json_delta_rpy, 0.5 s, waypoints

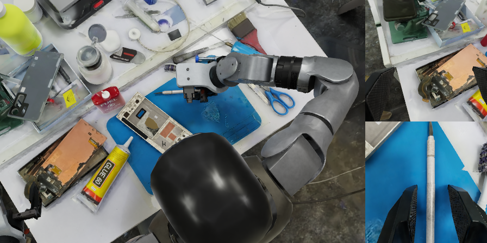R 245 -113 14, 29 50 -82, 87 -50 0, 29. L 233 285 174, 76 -28 -59, -34 -94 2, 82. Camera 36 41 1007, 15 -10 -98, -55 -83 0

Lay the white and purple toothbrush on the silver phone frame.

{"right": {"position": {"x": -0.7, "y": -1.8, "z": 38.3}, "rotation": {"roll": -0.4, "pitch": 0.2, "yaw": -0.2}, "grip": 0.37}, "left": {"position": {"x": 0.0, "y": 0.1, "z": 0.1}, "rotation": {"roll": 0.1, "pitch": 0.0, "yaw": 0.0}}}
